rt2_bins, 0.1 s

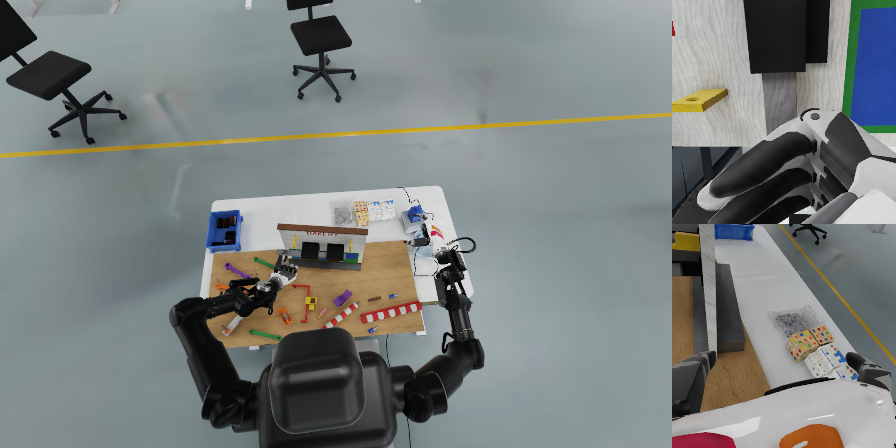R 557 -317 291, 45 76 -48, 89 -36 26, 100, tips -27 87 190, -29 199 197, -32 130 140, -50 131 137, -69 135 136. L 504 167 191, 99 -10 6, 7 3 -100, 20, tips 24 126 189, 26 168 194, 33 132 138, 50 134 137, 68 137 134. Camera 8 -25 1314, 49 -1 -87, -2 -100 0

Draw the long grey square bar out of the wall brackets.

0 128 128 128 128 128 128 0 128 128 128 128 128 128 128 128 128 128 128 128 128 128 128 128 129 128 128 128 128 255 128 128 128 128 128 128 128 128 128 128 128 128 128 128 128
